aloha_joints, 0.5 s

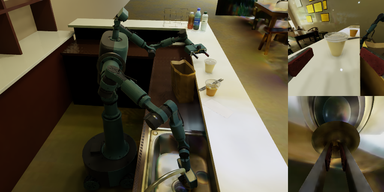R joints -11 43 124 65 134 -5 -24, 535 -599 31, 22 6 -97, -25 97 0, 14. L joints -153 -91 101 -63 -79 69 61, 765 139 488, 28 -95 -15, -96 -28 -1, 86. Base. Camera 231 -1275 1112, 5 82 -56, 100 -6 0
[-2.666, -1.583, 1.756, -1.102, -1.374, 1.211, 1.066, 1.00, -0.195, 0.753, 2.160, 1.139, 2.345, -0.096, -0.416, 0.16, 0.000, 0.000, 0.000]

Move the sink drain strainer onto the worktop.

[-2.666, -1.583, 1.756, -1.102, -1.374, 1.211, 1.066, 1.00, 0.233, 0.808, 1.800, 1.453, 2.373, -0.066, -0.388, 0.09, 0.000, 0.000, 0.000]
